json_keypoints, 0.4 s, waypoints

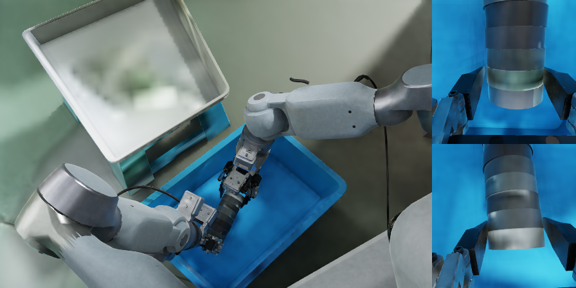R 323 42 33, -29 42 -86, 83 55 -1, 56. L 259 137 31, -12 -29 -95, -80 -54 26, 56. Camera 113 201 1380, 26 -14 -96, -47 -88 0
{"right": {"points": [358.5, -8.7, 136.1, 291.9, 21.1, 33.6, 355.0, 63.1, 32.8]}, "left": {"points": [272.6, 171.3, 144.8, 228.1, 116.3, 40.7, 289.1, 157.0, 20.9]}}

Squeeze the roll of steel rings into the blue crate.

{"right": {"points": [358.1, -10.3, 148.0, 284.9, 15.6, 45.7, 361.2, 67.1, 45.5]}, "left": {"points": [270.9, 171.5, 157.0, 219.6, 112.8, 55.0, 293.4, 161.7, 30.9]}}
